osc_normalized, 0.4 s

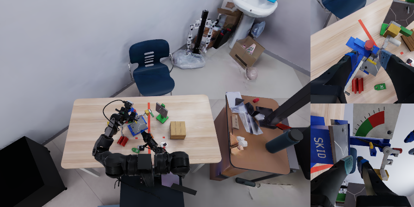R 297 54 151, 80 60 -4, -1 7 100, 6. L 379 105 297, 60 -37 -71, -52 -85 0, 36. Camera -178 -35 1368, 50 -1 -87, -3 -100 0

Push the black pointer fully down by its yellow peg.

[0.040, 0.154, 0.247, 0.062, -0.001, -0.217, 1.00, 0.000, 0.000, 0.000, 0.000, 0.000, 0.000, 0.22]
